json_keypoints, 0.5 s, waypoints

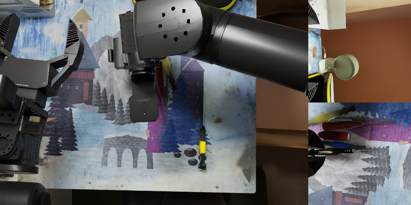R 401 91 43, 1 16 -99, 0 99 16, 14. L 476 211 224, 95 -20 -26, -20 -98 1, 94. Camera 305 -17 853, 0 9 -100, -9 -99 -9
{"right": {"points": [399.7, 71.3, 161.7, 401.1, 74.3, 40.6, 401.2, 107.4, 46.1]}, "left": {"points": [362.5, 234.5, 255.2, 464.5, 154.7, 225.2, 487.5, 266.8, 223.6]}}

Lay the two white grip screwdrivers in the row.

{"right": {"points": [350.9, -89.2, 190.7, 337.2, -23.8, 90.5, 343.9, -8.5, 101.5]}}
